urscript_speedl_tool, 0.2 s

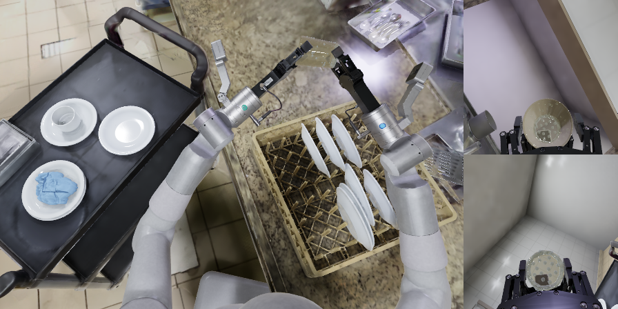R 225 504 458, -57 -35 74, 11 86 49, 50. L 153 503 472, 76 -40 52, -12 -86 -49, 70. Camera 1026, 0 91 42, 100 0 0

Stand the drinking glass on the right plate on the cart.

speedl(in_tool([0.000, 0.000, 0.000, 0.00, 0.00, 0.00]), a=5) # right
rq_move(222) # right
speedl(in_tool([-0.006, 0.000, 0.007, 0.00, 0.00, 0.00]), a=5) # left
rq_move(0) # left
